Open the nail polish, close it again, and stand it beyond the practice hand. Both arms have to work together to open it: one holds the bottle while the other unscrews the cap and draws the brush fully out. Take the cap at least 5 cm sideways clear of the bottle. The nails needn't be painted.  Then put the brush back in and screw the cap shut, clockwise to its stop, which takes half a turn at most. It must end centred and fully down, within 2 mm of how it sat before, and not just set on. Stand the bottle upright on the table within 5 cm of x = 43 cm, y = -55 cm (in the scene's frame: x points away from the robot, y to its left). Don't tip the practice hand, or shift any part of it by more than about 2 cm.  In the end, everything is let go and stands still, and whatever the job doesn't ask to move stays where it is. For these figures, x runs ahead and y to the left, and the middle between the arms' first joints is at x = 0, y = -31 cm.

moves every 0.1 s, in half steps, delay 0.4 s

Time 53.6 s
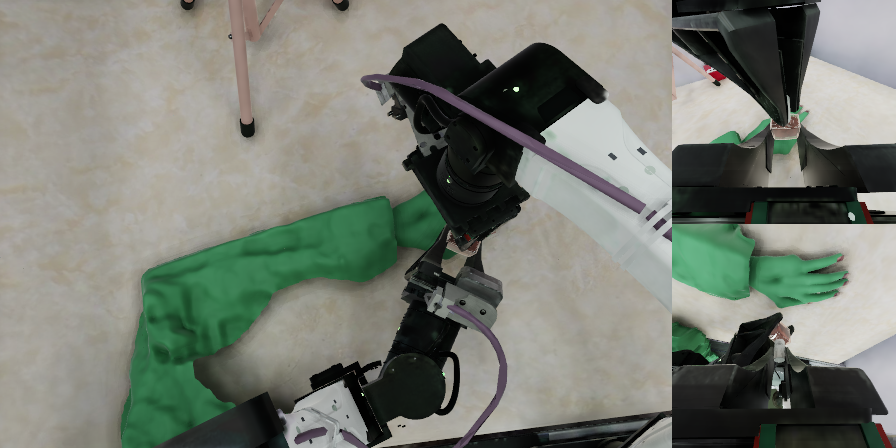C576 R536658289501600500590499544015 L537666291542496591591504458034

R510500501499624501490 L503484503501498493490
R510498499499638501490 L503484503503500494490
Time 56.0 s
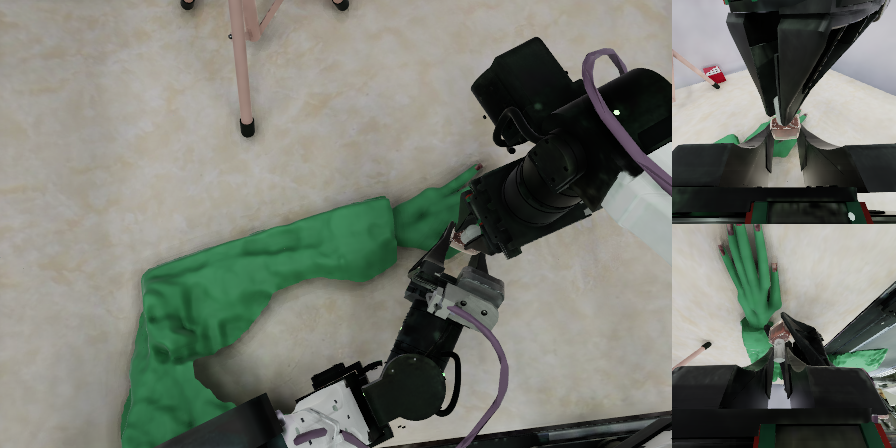C576 R538656288500600500541500409015 L538664291542494590591502458034

L499504499499498501536
R500498500500494500490 L497514497497500503505
R497496500501492501490 L497524497497502506500
R497496500501492501490 L499526496496502507500
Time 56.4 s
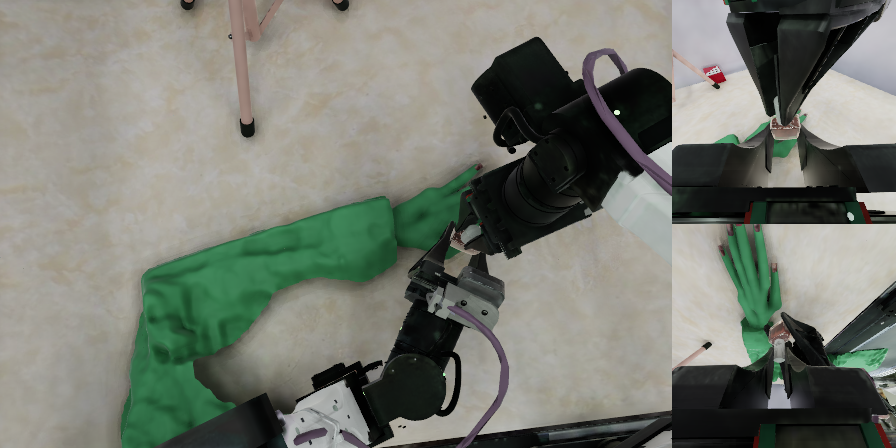C576 R538656288500600500539500408015 L538663292541493591591501459067

R499498501501492501490 L499524496497502506500
R503500511501494501490 L494522492497502506500
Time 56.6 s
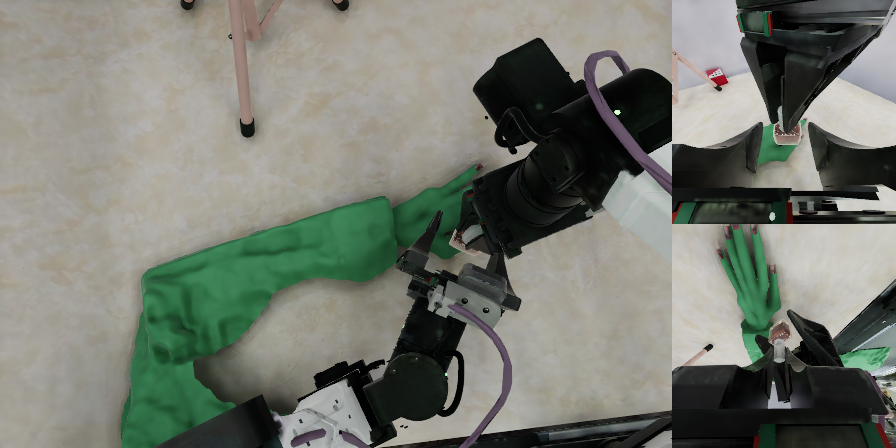C576 R538656288500600499539499408015 L538661292540492591591500460071

R506502523 L490520487497502506500
R514508554 L479516476497502506500
R520514582 L470506468497502506500
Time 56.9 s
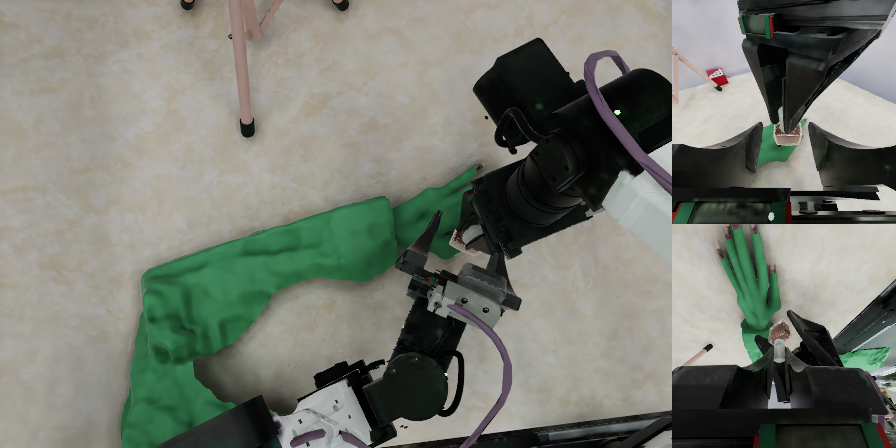C576 R538656288500600499539499408015 L538661292540492591591500460071

R527524620 L458484458
R533532640 L455458452
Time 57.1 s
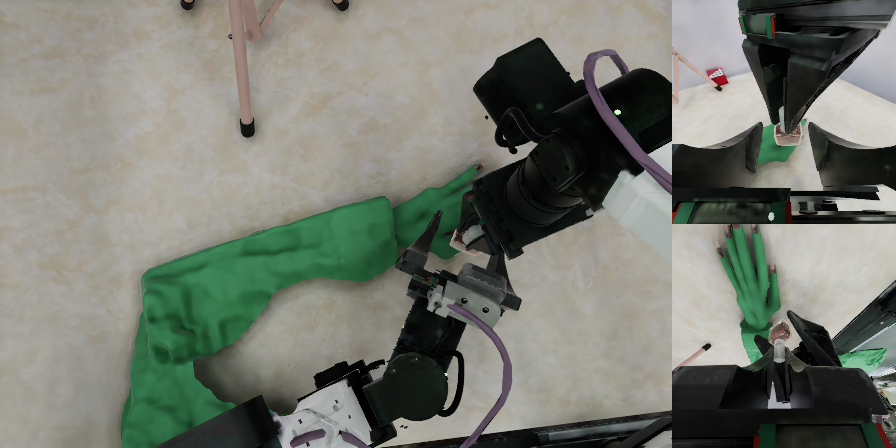C576 R539656288500600499541499409015 L538661292540492591591500460071

R537536653501494501490 L448444453503500494500
R538536654501492501490 L445444459503500494500
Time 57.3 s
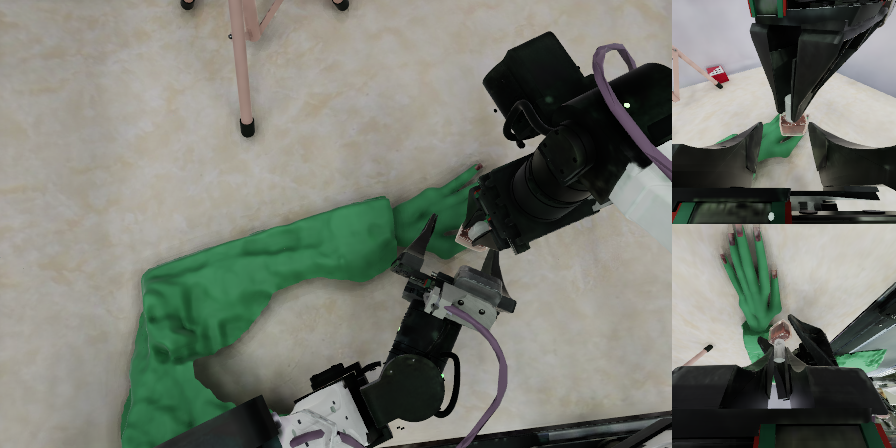C576 R541656292500600500540500408015 L536665291541496591591503459071

R536538640501492501490 L449456469
R534540622499492501490 L455466475
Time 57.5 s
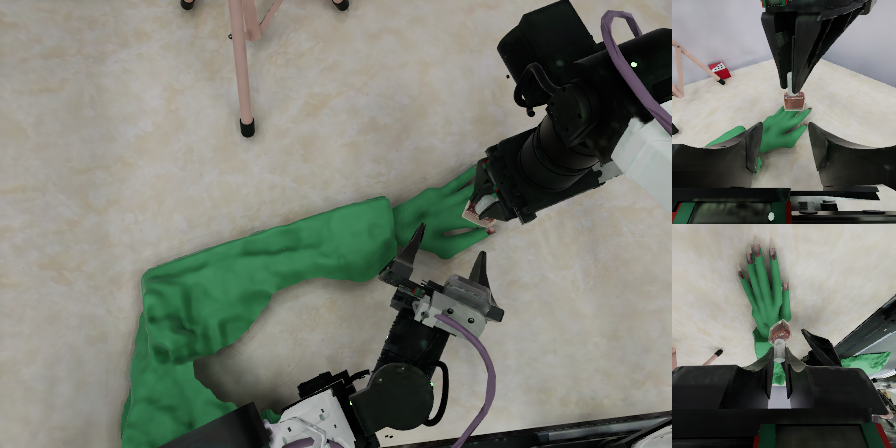C576 R544659302501600499538499408015 L532663287541497591591504459071

R526550588497492500490 L467478482
R518556564496492501490 L476492484
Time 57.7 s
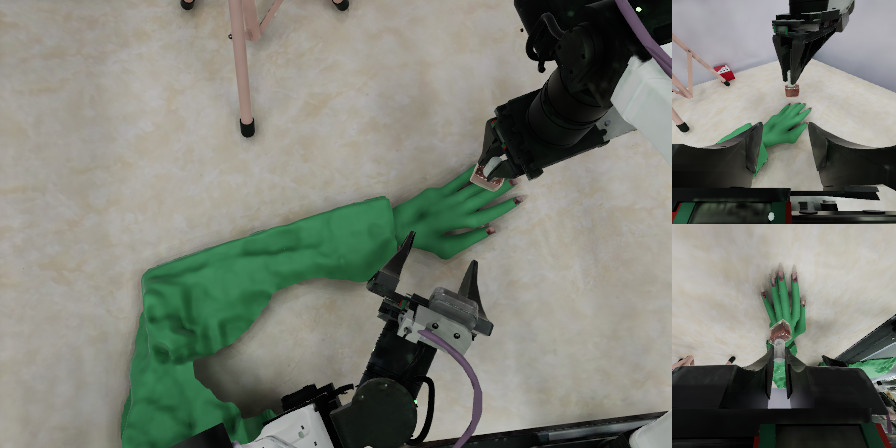C576 R547661315500600500538500407015 L528658284541495591591502459071

R509562531494494500490 L484506487497500506500
R501562518497494500490 L490514490497500508500
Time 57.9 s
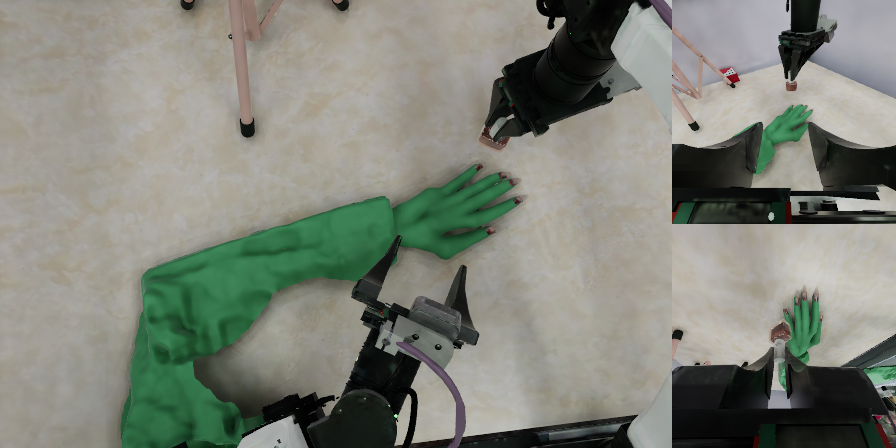C576 R551664326500600502538502408015 L525653283541493591591501459071

R497556514 L494518492497500508500
R494554514 L494518492497502508500
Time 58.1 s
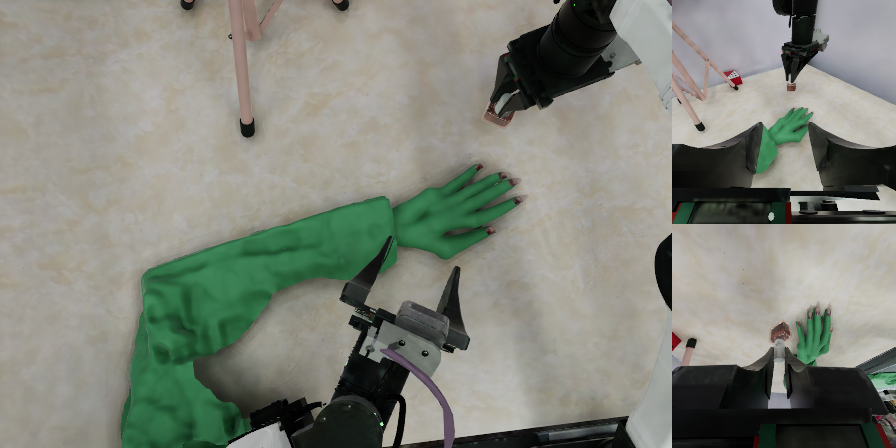C576 R553668332500600501539501408015 L523650282541492591591499459071

R496550513 L494518492497502508500
R496542513 L494518492497502508500
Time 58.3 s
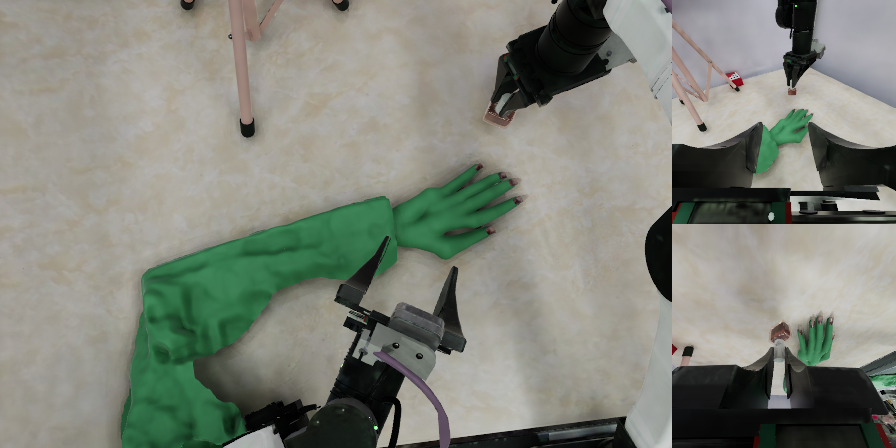C576 R553672332501600499540498409015 L522650282541492591591499459071

R496536513 L497514492497502506500
R497534508 L500508494
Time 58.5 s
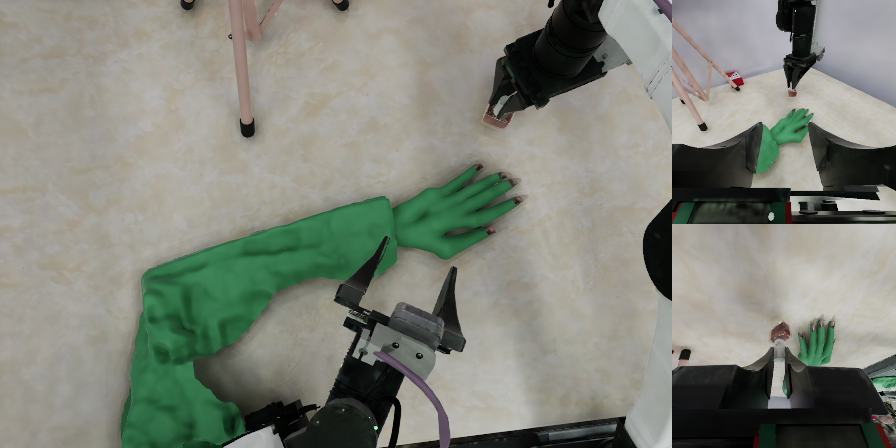C576 R553674332501600499541499409015 L522650282540492591591499459071

R497530508 L501502496
R496528507
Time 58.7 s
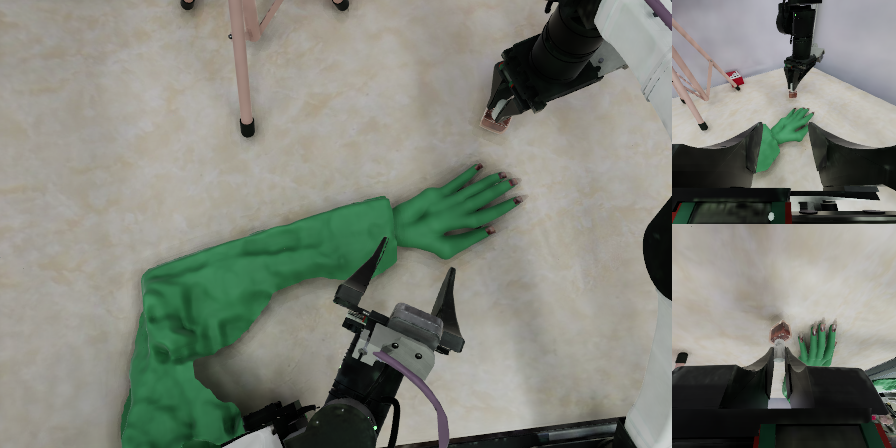C576 R553676333501600500541500409015 L522651282541493591591501459071

R497526506
R497526506
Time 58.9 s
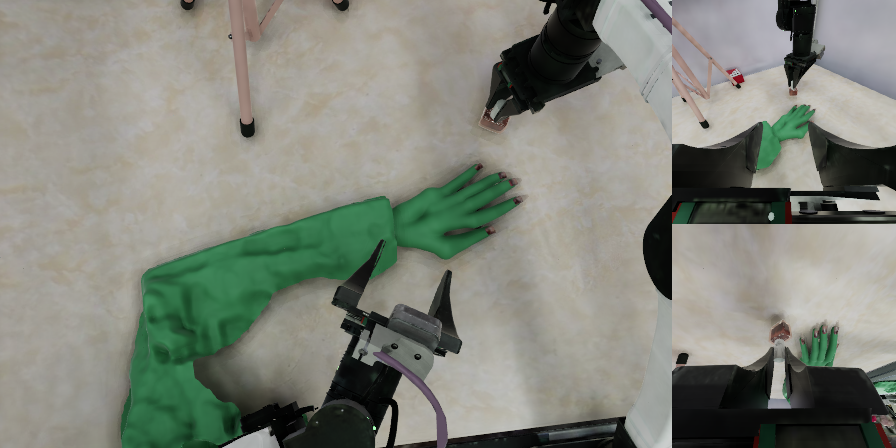C576 R553676333501600500541500409015 L521652281541495591591502459071

R499526504
R497524503
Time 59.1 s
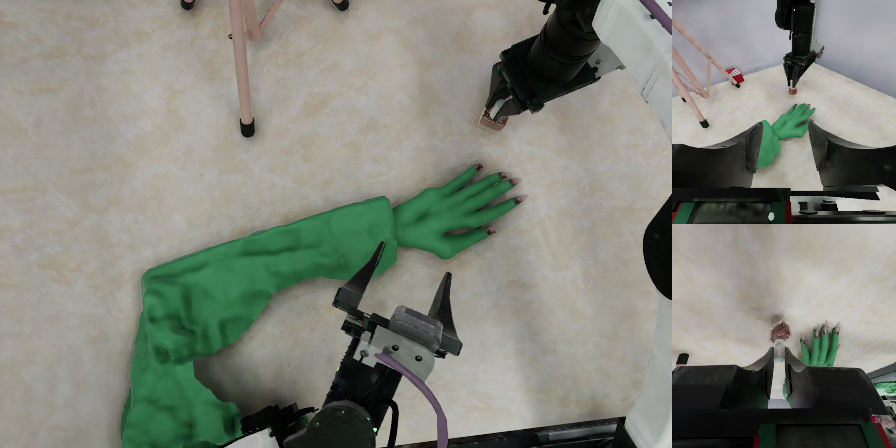C576 R553677333501600501541500409015 L521652281541495591591502459071

R499518501
R499508501
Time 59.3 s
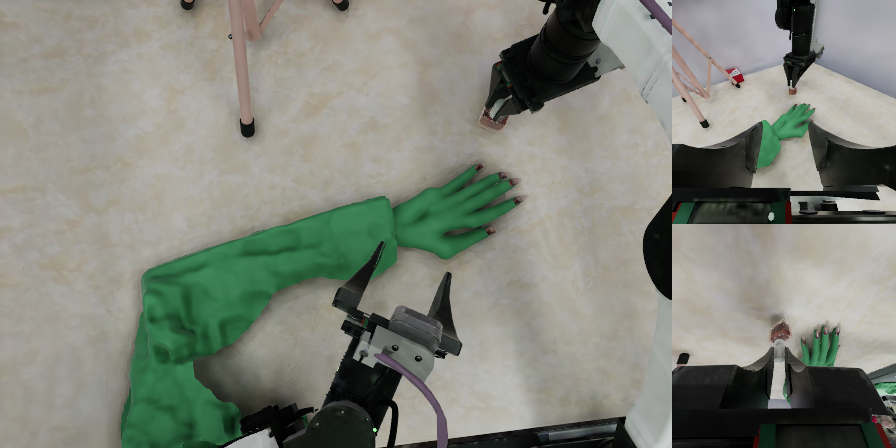C576 R553677333501600501541501409015 L521652281541495591591502459071

R499506501
R499506501
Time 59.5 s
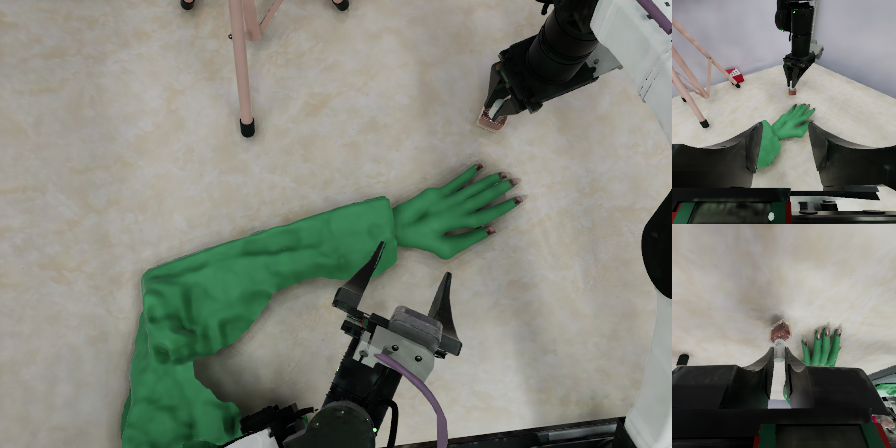C576 R553679334501600500541500409015 L521652281541495591591502459071

R499506501
R499506501
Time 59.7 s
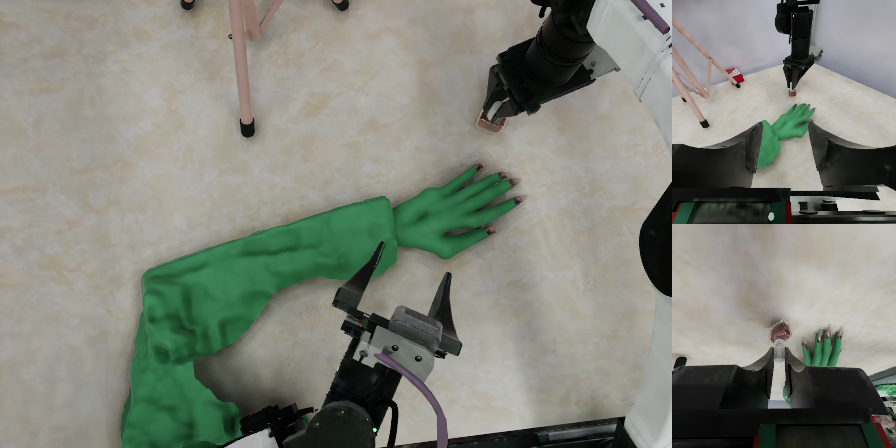C576 R553679334501600500542500409015 L521652281541495591591502459071

R499506499
R499504499
R499504499
R500504497
R499504499
R499504499
R499504499499500501540
R499504499499500501540
R499504499499500501540
R500488497501500501511
R499474501504500501507
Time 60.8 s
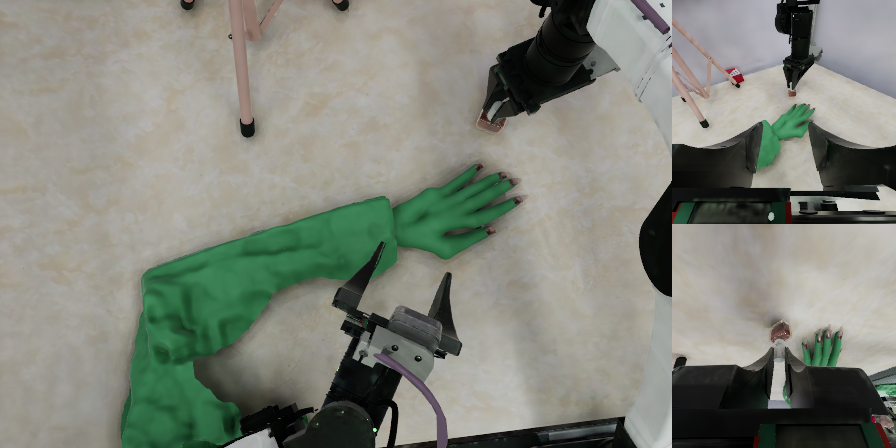C576 R553679334500600500542500409017 L521652281541495591591502459071

R499472504
R499472504
